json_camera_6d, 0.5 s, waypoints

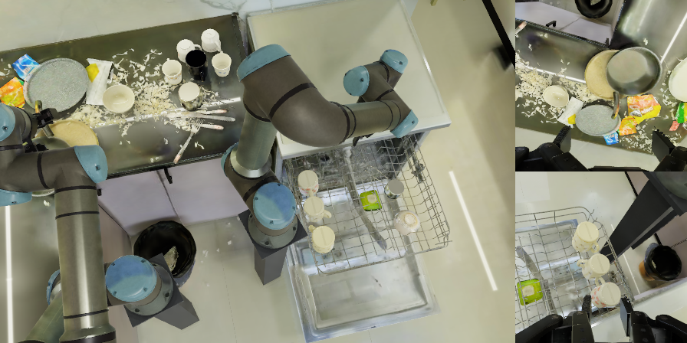R 294 -104 1568, -27 66 70, -96 -22 -17, 33. L -546 -108 1187, -21 -6 98, -89 42 -16, 88. Camera 1489, 0 -36 -93
{"right": {"position": [0.294, -0.104, 1.568], "rotation": [-0.045, 0.716, -0.696, -0.961, -0.223, -0.167], "gripper": 0.033}, "left": {"position": [-0.546, -0.108, 1.187], "rotation": [0.404, 0.904, 0.140, -0.891, 0.424, -0.164], "gripper": 0.088}}

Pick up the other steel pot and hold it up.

{"right": {"position": [0.295, -0.104, 1.568], "rotation": [-0.045, 0.716, -0.696, -0.961, -0.222, -0.166], "gripper": 0.033}, "left": {"position": [-0.457, -0.238, 1.327], "rotation": [0.360, 0.931, -0.060, -0.930, 0.354, -0.101], "gripper": 0.088}}
